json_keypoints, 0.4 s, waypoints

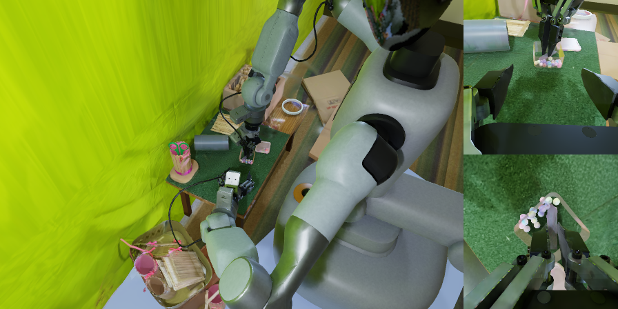R 368 -31 19, 4 10 -99, 91 -42 -1, 10. L 345 76 60, 25 -92 -31, -97 -26 0, 70. Camera 21 735 1042, 30 -56 -77, -88 -47 0
{"right": {"points": [362.9, -43.1, 138.0, 354.0, -24.4, 18.8, 381.5, -37.3, 18.6]}, "left": {"points": [315.2, 186.0, 97.7, 301.9, 64.2, 60.3, 388.4, 87.7, 60.4]}}

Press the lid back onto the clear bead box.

{"right": {"points": [362.6, -42.8, 137.3, 347.2, -21.2, 18.1, 388.2, -40.4, 17.9]}, "left": {"points": [315.1, 186.2, 97.4, 301.5, 64.3, 60.1, 388.5, 87.9, 60.1]}}
